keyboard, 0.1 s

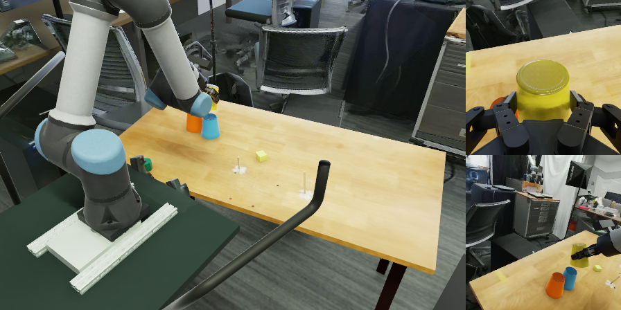R -90 733 1315, 37 78 51, 81 0 -59, 66. Camera 909, 0 61 79, 100 0 0

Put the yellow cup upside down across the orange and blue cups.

> a3 f4 w3 i2 l1 x40
